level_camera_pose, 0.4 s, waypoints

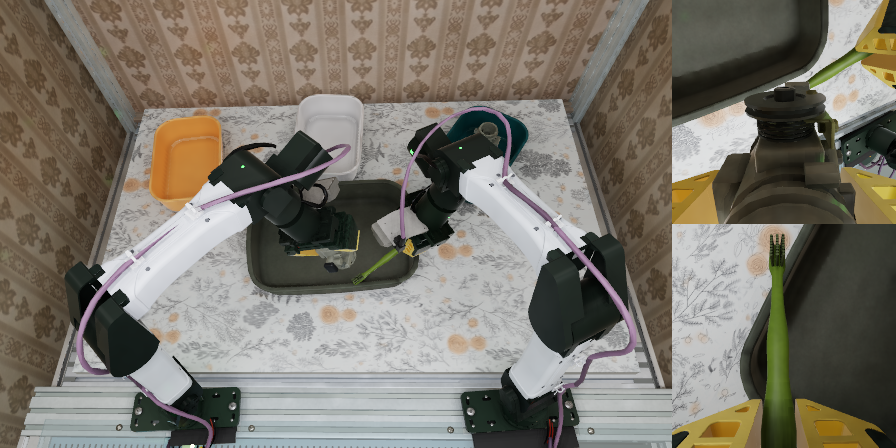R 90 790 416, -40 91 -12, -52 -12 85, 16. L -39 730 379, 46 89 0, 88 -45 -14, 59. Camera 956, -4 86 50, 100 5 0
R523697354460591488448488585016 L490682345546589500588455486059

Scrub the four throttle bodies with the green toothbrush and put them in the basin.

R516705356433565465463512592000 L488689350524597499597476501018
